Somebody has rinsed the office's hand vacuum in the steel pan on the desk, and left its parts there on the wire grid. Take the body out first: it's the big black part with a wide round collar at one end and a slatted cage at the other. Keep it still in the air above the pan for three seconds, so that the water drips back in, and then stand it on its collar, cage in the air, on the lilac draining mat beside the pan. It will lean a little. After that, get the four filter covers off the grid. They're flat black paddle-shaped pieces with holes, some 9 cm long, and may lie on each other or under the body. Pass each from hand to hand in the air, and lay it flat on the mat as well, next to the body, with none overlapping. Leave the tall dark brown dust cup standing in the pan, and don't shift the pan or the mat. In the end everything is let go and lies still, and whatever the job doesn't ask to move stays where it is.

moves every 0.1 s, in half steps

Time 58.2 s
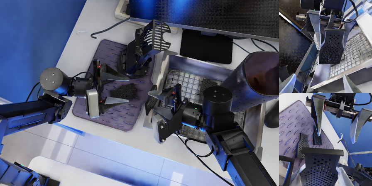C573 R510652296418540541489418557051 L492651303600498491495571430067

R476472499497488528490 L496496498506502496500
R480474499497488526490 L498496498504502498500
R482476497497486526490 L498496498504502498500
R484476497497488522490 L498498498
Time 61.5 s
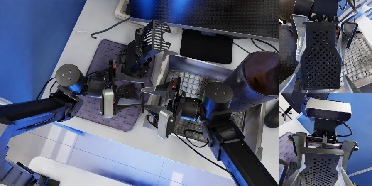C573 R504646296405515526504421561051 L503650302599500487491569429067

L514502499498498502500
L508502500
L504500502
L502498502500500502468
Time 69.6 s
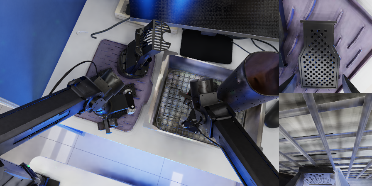C573 R556689308523587543410502545042 L473691295508600500523498403063

hold
R488460496500502508490 L502462496506500492500
R476418493501502514490 L502424494513500483500
R460402500501506528478 L508424492521502473500
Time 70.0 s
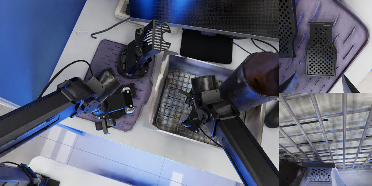C573 R554681308519588543411498545034 L473683295515599507523503403063

R448416508501506538486 L510452488523502469500
R464460499497504528486 L510480492513502479500
R500500500500500500486 L500500500500500500500
R500500500500500500490 L500500500500500500500
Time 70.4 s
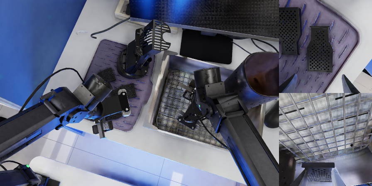C573 R550675309511590542413488547034 L474679293523597512523507403064

R496492504
R492488502 L502494500
R494494500 L504498502
R496494500
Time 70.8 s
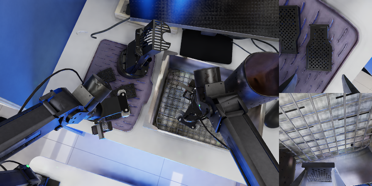C573 R550675309511590542412488547034 L473679293523596513523507403064

R496494500 L502498502
R496494500
R496494502
R498494502
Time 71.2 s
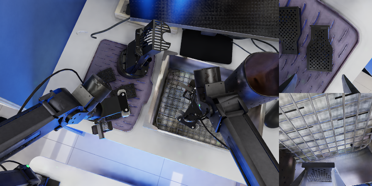C573 R550674309510590542413488547034 L473679293524596513523508403064

R498496502
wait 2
R472488499495500514490 L506482502512504488505
R446478500491500530490 L512464506521508475505
R430478495485500539490 L518450511529510467500
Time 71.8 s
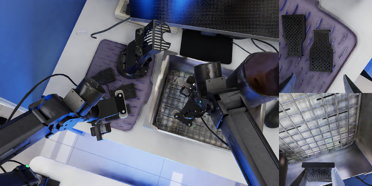C573 R544670310499591541415478548034 L474675293534592521522514403068

R429484487479500539490 L521450515529510467500
R431482483477502539490 L523450517531508467500
R431476481477502539490 L523450519531508467500
R433474477475502539490 L525448523531508467500
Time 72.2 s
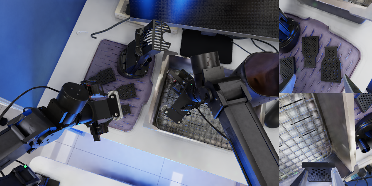C573 R532664308477592531423464552034 L477666296553578534522527406068

R435470472475502539490 L525448525529506467500
R439468470473504537490 L525452525529506469500
R439466470473502537490 L523456523527506471500
R443464470473502537490 L521462519527506473500
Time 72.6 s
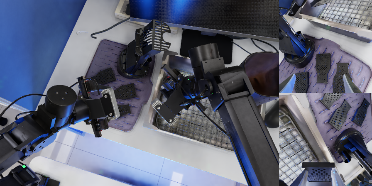C573 R521656305457588519433454559034 L481659299567560544525537411068

R445462470471502537490 L517466515525508475500
R447466472471502537490 L514468511523508479500
R447470474471502539490 L512470510523508481500
R449476478471502539490 L510476508521506483500
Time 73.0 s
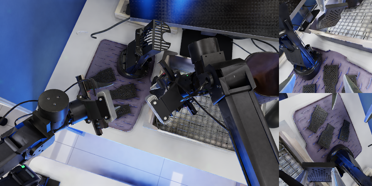C573 R512649301438578508445450567034 L483655301575545548526545415068

R449476484473502539490 L508480506519506485500
R451478488473502539490 L506482504518506487500
R454480490473502537490 L506484502516506489500
R468488493481500527490 L504488502512504494500
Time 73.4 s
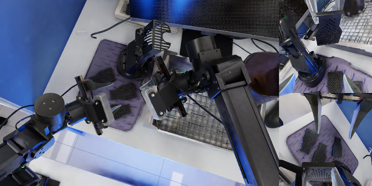C573 R505646299423564500458450575034 L483654301580536548527551418068

R472490495483500525490 L504488502508502494500
R472488497485500525490 L502490502508502496500
R472490497485498525490 L502492502508502496500
R478494497487498519490 L502492504506500498500
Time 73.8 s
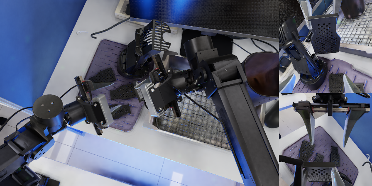C573 R501644299416554495464451579034 L484653301581533549527553419068

R480494497487498519490 L502492504
R480490497487498521490 L502494504504500498500
R480490499485498525490 L502494502
R480492499485498523490 L500496502
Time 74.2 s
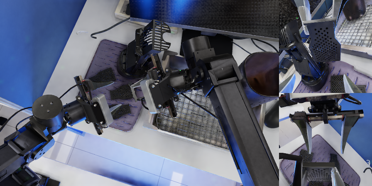C573 R498643299411545492469453583034 L484652301581531549528554420068

R486494499489498516490
R492498498492498510490
R494500498496498506490
R496500498496500504490
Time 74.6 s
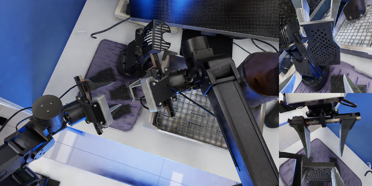C573 R498642299410542491470454584034 L484652301581531549527554420068

R496500498
R496498498
R496496498
hold
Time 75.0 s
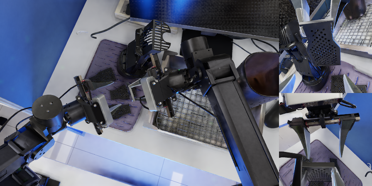C573 R497642299409540490471455584034 L484652301581531549527554421068

hold
hold
hold
L518504505494502496500
L532506509488502494500
